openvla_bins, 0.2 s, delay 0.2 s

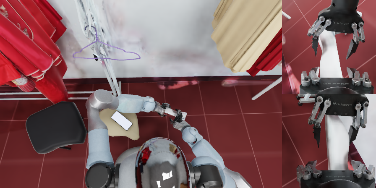R 254 155 1284, -19 -35 92, 46 -86 -23, 84. L 219 139 1277, 59 24 77, -46 88 8, 68. Camera 1631, 0 -39 -92

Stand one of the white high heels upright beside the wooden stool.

131 134 111 128 127 128 255 127 129 129 128 127 129 69
